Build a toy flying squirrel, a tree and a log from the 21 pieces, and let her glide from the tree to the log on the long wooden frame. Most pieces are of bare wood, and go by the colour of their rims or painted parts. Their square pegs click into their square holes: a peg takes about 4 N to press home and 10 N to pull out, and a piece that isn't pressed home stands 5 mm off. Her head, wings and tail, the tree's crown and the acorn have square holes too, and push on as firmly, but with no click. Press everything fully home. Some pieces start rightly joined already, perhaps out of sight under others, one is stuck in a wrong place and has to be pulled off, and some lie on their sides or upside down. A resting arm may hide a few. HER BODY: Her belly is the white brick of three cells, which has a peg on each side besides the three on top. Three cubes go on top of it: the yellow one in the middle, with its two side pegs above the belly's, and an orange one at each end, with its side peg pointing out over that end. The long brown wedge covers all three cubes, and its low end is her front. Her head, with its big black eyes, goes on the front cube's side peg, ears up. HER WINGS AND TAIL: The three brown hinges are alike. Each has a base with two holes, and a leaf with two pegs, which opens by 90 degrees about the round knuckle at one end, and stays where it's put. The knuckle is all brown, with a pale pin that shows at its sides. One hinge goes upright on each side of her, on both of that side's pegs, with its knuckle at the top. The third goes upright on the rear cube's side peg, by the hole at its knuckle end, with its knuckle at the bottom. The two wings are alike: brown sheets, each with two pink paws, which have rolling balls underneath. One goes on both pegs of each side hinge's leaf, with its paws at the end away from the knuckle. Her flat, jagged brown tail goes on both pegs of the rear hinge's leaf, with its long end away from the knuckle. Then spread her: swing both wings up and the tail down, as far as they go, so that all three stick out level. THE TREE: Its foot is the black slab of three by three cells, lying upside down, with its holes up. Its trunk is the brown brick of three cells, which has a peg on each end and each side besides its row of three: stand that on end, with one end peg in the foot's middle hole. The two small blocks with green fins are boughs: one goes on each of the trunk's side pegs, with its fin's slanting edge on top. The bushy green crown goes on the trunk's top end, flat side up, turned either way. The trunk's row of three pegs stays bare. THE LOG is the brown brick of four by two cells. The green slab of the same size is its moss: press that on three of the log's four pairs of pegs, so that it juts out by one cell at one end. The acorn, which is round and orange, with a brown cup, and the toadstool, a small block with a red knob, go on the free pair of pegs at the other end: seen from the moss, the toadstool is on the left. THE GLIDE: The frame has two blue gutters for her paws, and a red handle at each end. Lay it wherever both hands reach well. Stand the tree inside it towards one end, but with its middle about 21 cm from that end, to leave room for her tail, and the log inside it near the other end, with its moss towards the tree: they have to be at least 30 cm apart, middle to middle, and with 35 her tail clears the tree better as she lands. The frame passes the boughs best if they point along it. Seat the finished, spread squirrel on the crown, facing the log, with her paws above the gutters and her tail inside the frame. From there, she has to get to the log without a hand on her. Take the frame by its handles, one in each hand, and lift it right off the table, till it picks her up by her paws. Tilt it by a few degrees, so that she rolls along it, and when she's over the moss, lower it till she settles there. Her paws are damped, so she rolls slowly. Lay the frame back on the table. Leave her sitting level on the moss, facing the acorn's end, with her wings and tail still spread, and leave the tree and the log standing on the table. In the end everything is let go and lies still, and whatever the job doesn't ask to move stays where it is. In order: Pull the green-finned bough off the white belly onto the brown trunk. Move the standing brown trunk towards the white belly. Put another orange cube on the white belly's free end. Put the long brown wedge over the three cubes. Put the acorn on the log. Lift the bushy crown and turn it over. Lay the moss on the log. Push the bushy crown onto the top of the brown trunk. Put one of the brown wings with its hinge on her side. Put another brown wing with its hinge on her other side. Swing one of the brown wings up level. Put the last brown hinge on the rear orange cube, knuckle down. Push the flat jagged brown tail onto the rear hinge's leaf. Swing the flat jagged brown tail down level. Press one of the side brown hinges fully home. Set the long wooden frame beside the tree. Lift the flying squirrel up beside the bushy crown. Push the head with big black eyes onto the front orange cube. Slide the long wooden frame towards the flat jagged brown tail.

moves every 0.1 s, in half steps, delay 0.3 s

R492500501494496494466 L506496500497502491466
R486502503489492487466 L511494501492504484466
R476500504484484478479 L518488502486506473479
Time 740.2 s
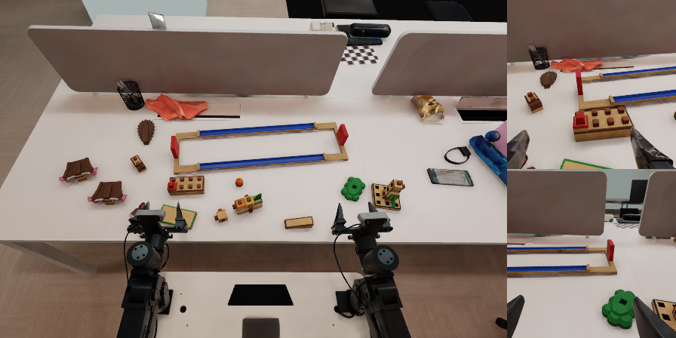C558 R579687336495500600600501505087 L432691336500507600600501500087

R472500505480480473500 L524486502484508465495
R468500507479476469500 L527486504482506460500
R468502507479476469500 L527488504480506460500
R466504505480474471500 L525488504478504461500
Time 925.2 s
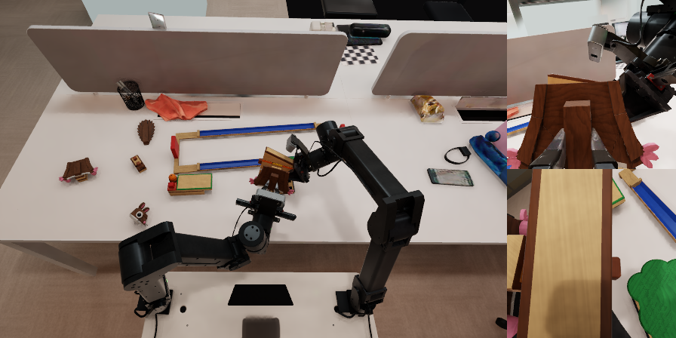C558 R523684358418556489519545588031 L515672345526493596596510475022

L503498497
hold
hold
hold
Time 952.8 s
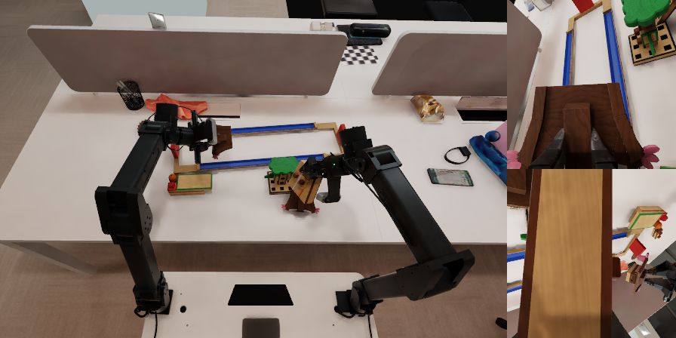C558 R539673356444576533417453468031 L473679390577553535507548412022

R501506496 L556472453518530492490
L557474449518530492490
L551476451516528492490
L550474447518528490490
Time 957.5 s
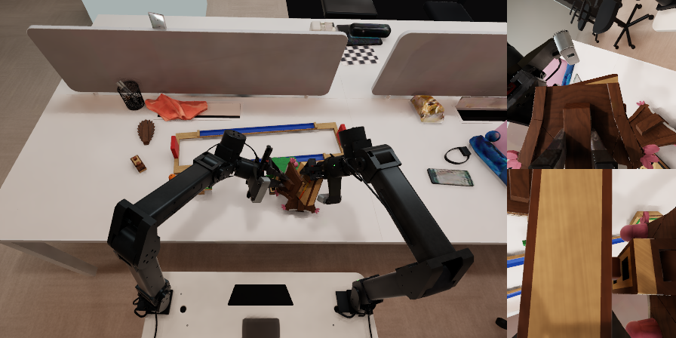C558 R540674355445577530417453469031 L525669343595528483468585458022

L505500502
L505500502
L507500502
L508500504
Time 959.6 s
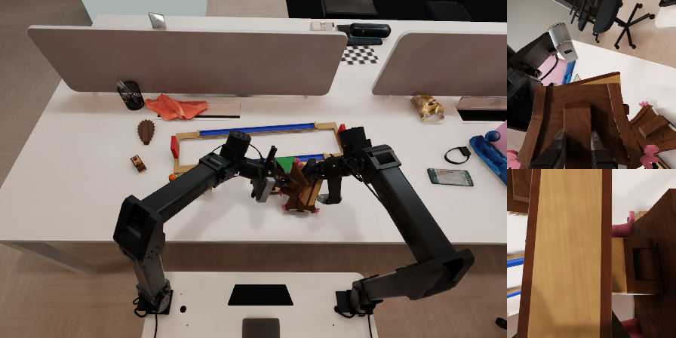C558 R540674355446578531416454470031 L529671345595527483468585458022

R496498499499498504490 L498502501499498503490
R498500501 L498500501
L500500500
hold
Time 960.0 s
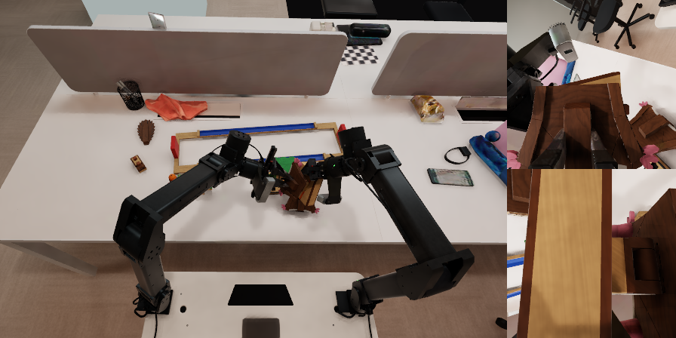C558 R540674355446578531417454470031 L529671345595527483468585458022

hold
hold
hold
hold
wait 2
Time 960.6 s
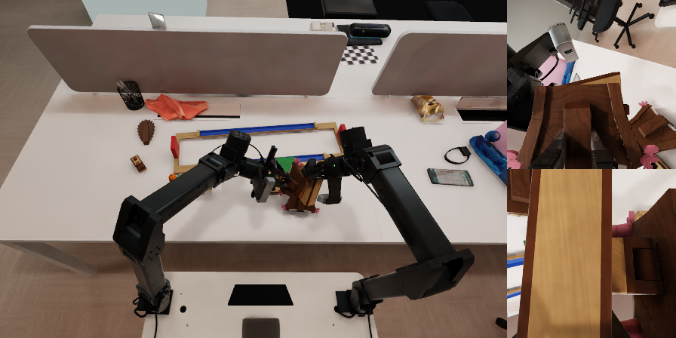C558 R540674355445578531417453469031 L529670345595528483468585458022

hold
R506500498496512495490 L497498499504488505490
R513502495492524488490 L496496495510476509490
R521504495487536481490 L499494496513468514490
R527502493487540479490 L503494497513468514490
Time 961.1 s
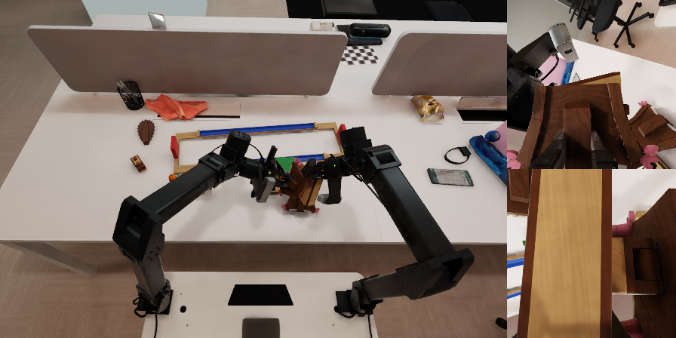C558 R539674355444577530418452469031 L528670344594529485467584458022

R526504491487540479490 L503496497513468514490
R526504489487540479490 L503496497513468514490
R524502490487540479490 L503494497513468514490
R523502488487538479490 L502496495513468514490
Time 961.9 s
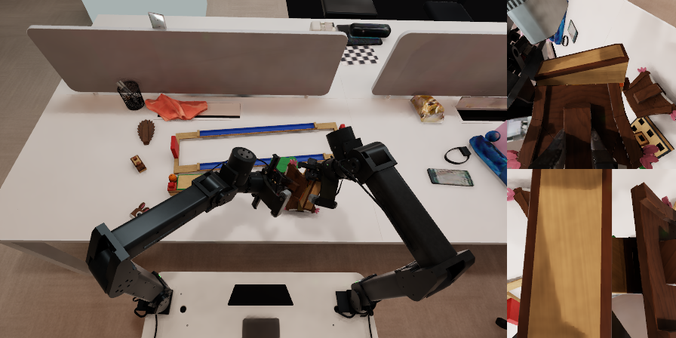C558 R544674351474590534406468512031 L527668342583547529467584458022

R517500488490530482490 L505498496510478511490
R515500488493524486490 L504498494509484508490
R514498487493524486490 L504498494509482508490
R516496486492530482490 L506496494510478511490
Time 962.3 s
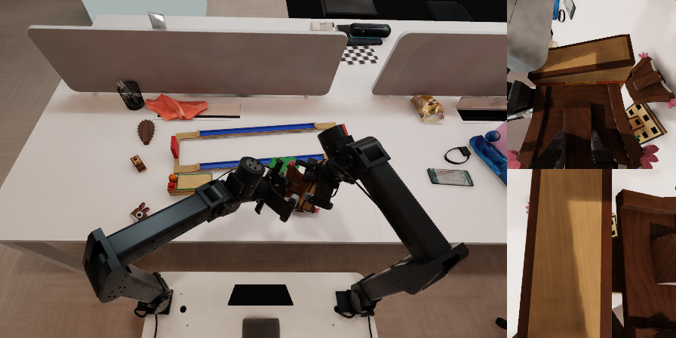C558 R546674350486594530407477528031 L527668341574551544467584457022

R515498488492524484490 L507498496507482508490
R514500493496514489490 L508500497503494503490
R515502499499510492490 L508500499
R515500499502508493490 L508498499
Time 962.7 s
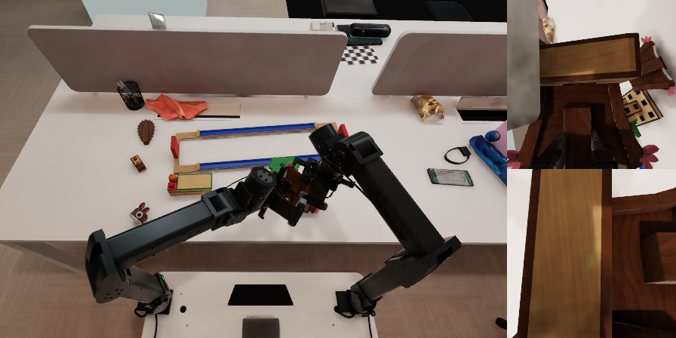C558 R546673348495596526410484540031 L527667340564553556467584457022

R515500499502506493490 L508498499
R513500502502506493490 L508498499
R513500502502506493490 L508498499
R511500501502504493490 L506498500
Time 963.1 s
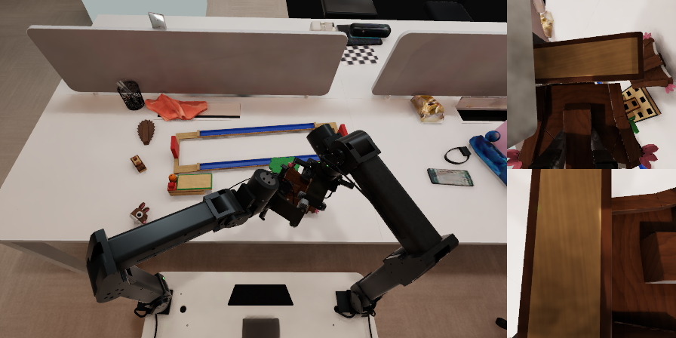C558 R546673347496597526410485541031 L527668340563553556467584457022

R509498501502502495490 L504496499
R508498504 L504496499
R506500504 L504496499
R505500502
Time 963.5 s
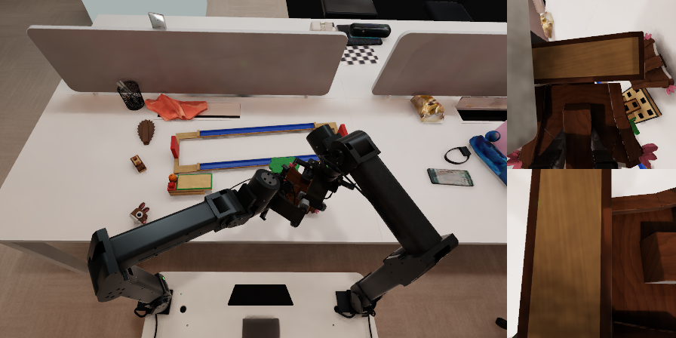C558 R547673347498597526411487543031 L528668340563553556467584458022

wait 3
R500500500 L500500500500500500523
R498500501500500500490 L498500501500500500523
L497500503500498500519
R501502496 L489504510501494502500
R501502496 L489506510501494502500
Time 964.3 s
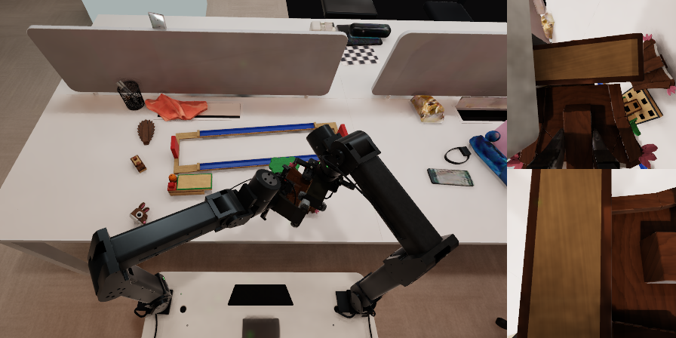C558 R547673348499596527411487543031 L529667339565552555467585459040

R501502496 L489506510501494504500
R501502496 L488508508499494504500
R501502496 L486508509499494504500
L488508508499494504500
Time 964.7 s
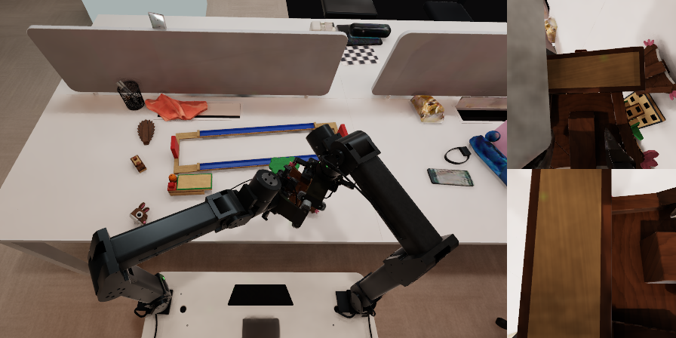C558 R547673348499596527411486543031 L530667339566552555467585459043

L493506504
R510502503501510502490 L485496493
R522502507502518506490 L475486481497498499500
R534502514505530509490 L481492481489486493500
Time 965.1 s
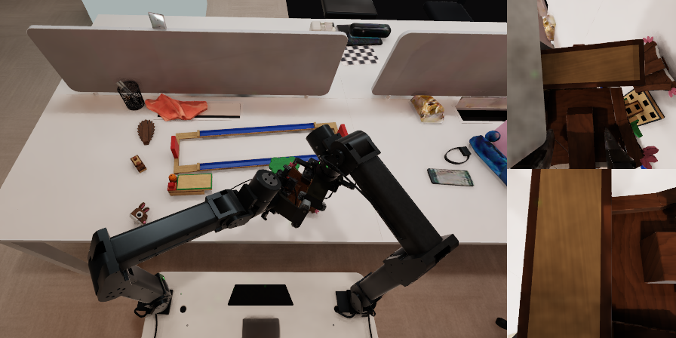C558 R548673347499596527411487543031 L528668340564553556467585459043

R539500516508536510490 L494506487481476488500
R542500517508540512490 L506526498474468486500
R544500517510540511490 L515534507474466486500
R543500515510540511490 L520534508477464482500
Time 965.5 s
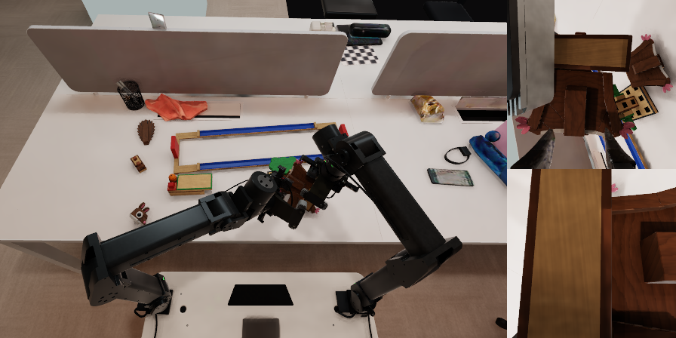C558 R554674349500596528420483557031 L525666337562553558473583452043

R543500515510540511490 L520532508479464482500
R544502512510542511490 L520528508480464479500
R544500512510542511490 L520526508482464479500
R544500512512542511490 L519526506483462476500
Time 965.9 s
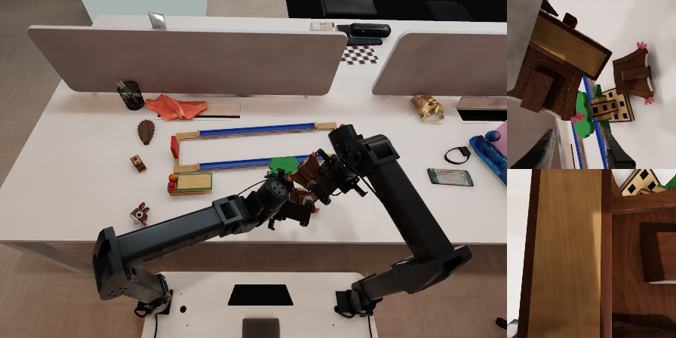C558 R563675351502595531438476575031 L528674338553558562492576436043

R546500512512540511490 L519528506483462476500
R546500510512540511490 L518528504485462475500
R546500510515540512490 L518528504487462475500
R547500507515542512490 L518528502489462474500
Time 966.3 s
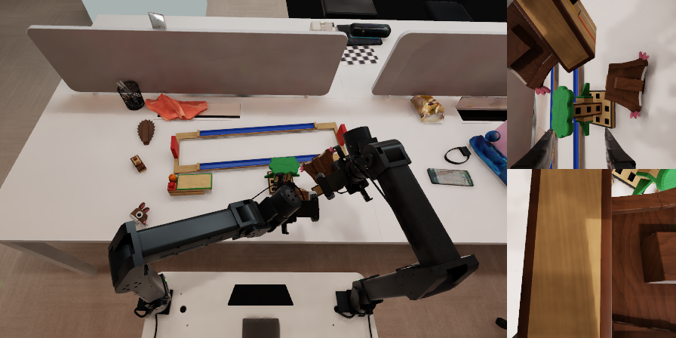C558 R572676352504594535462470587031 L532680339545559567516568428043

R547500507515542512490 L518526502489462474500
R546500505514540510490 L517526500491462474500
R546500503514540510490 L515528499493462473500
R546500503516540509490 L514530497495462472500
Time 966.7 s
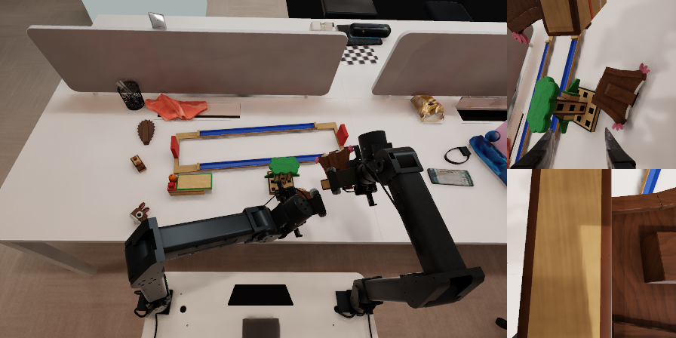C558 R581677351508592538488463592031 L535687339537559571541558430043

R546500503517540511490 L514528497497462472500
R547498501517540511490 L514526497498462471500
R547498501517540511490 L511526496498462471500
R546500499518540511490 L511526494500462468500
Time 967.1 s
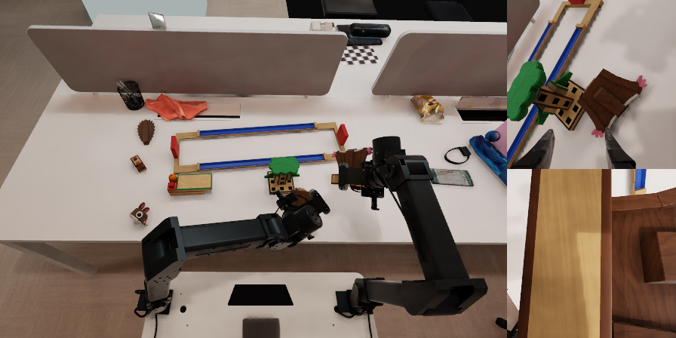C558 R590679350513590541514457589031 L538694338530558576564547440043

R546500497518540511490 L510526492502464468500
R538498500515534507490 L509528490504466467500
R530496502515528506490 L508526491505466466500
R517494507511516502490 L508524491505466466500
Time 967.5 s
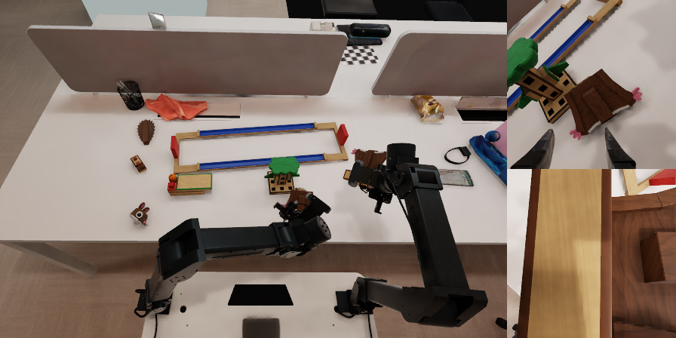C558 R599681347518588543539453579031 L540700337522554581583533455043

R507492508509508501490 L507524489507466466500
R503492509508502499490 L506524494508470468500
R503492509506502500490 L504524499509474471500
R503492509506500498490 L503518503509478476500
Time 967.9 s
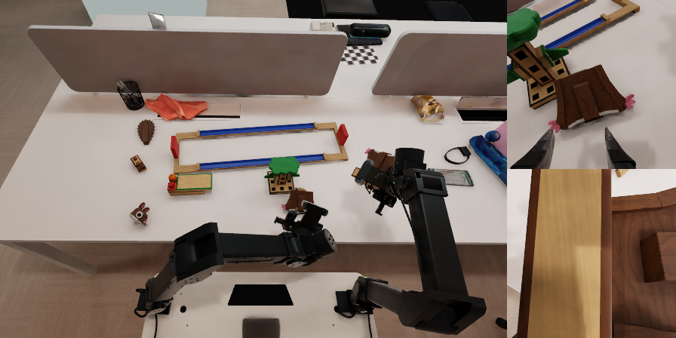C558 R603681347521587544549452572031 L542706334516548586595516474043

R503490509506500498490 L501508508508486487500
R503492509 L500504513506492494500
R502494506 L499502515505496496500
R501496504 L498504518
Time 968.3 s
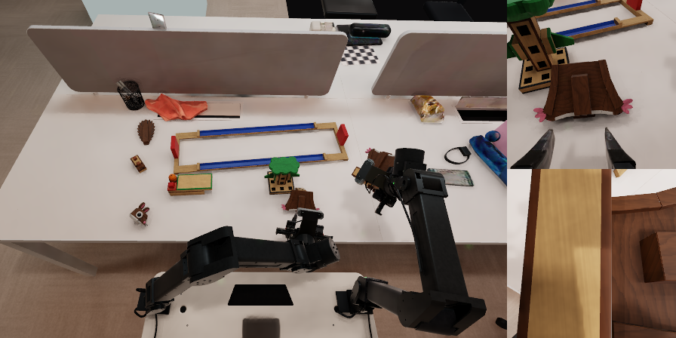C558 R603681347521587545549451572031 L543711334512544589599502486043

L497504516
L498508513503498501500
L498506505
L497504503
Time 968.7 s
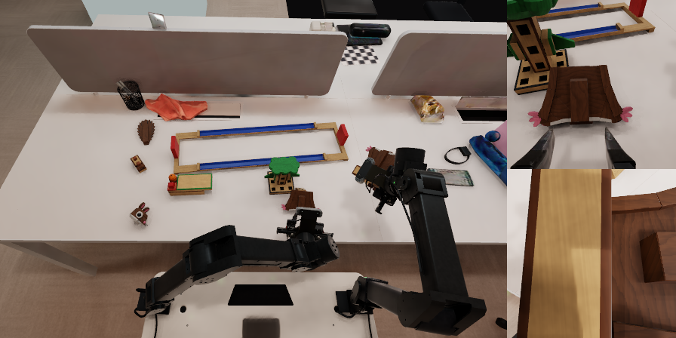C558 R603680348521586546549450571031 L543712337511542590599499488043

L496502501
hold
hold
hold
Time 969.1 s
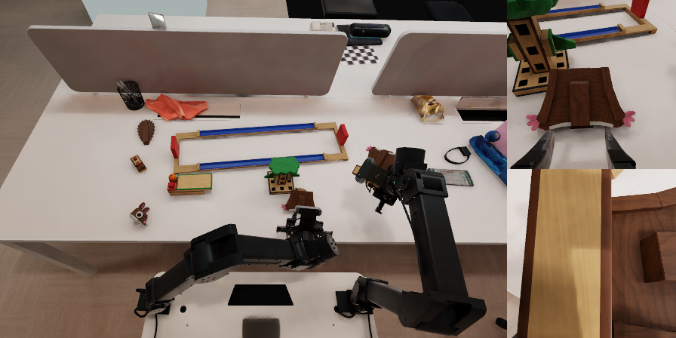C558 R603680348521586547549449571031 L544712338511542590599498488043

hold
hold
hold
L500508519
L501514534
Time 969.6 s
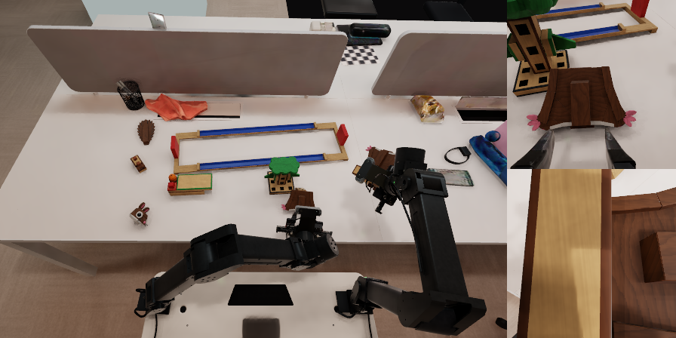C558 R603680348521586547549449571031 L543713338511542590599499488043

L502512529
L508508523
L513508519
L509510520
L508506516
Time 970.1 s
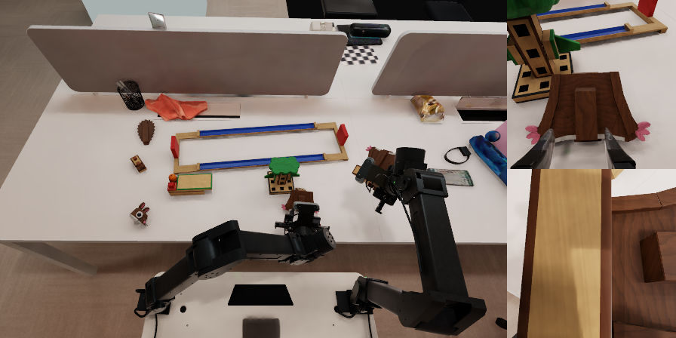C558 R603680348521586547549449571031 L543715343509541591599500489043

L508504512
L510504511
L509504514
L508504512
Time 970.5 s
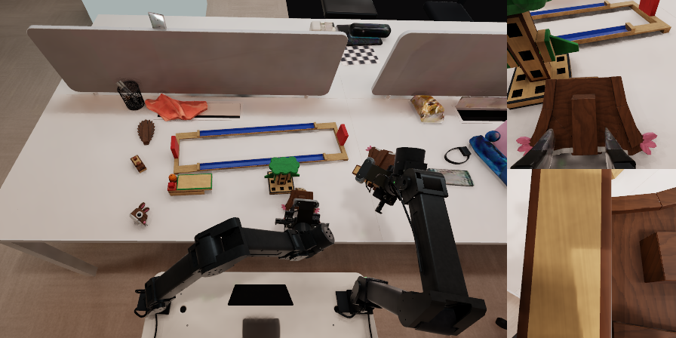C558 R603680348521586547549449571031 L543717347509541591599501489043

L507502508
L506502506
L508500504
L507500502
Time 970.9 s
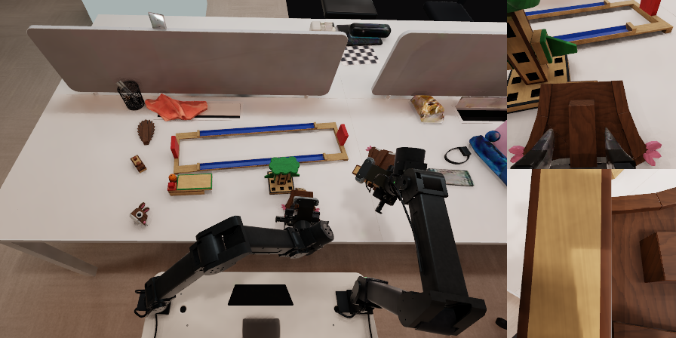C558 R603680348521586547549449571031 L543718349509541591599501489043

L506498500
L506498500
L506498500
L506498500
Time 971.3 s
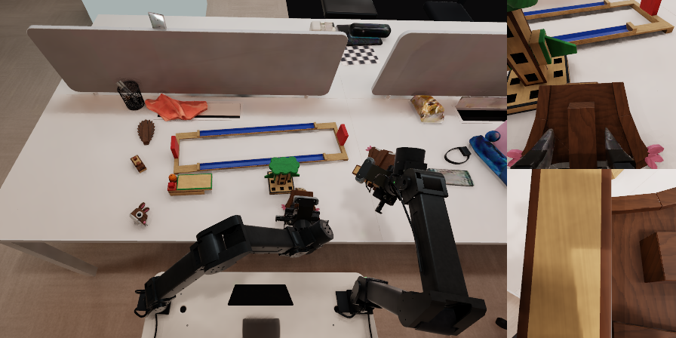C558 R603680348521586547549449571031 L543718349510541591599501489043

L506498500
hold
hold
hold
hold
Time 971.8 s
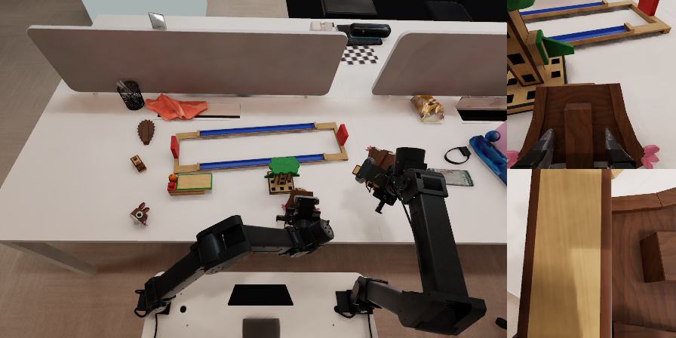C558 R603680348521586547549449571031 L544718349511541590599500489043

L500502500501500502460
L500500500501500502460
L498500501500500500470
L498500501500500500479
L500500500500500500479
